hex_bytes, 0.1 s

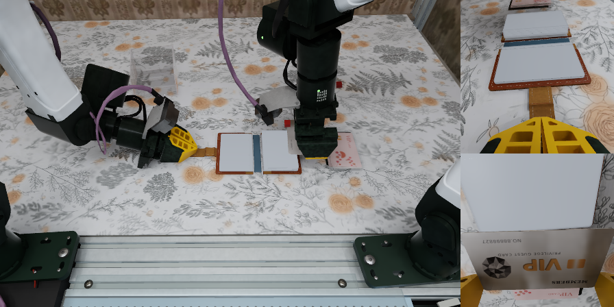R 139 404 373, 13 99 -2, 9 1 100, 85. L -86 444 377, 93 37 -3, -5 4 -100, 0. Camera 457, -2 77 63, 100 2 0

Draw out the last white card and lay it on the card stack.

70A803845800801809211800800800800800800FFF
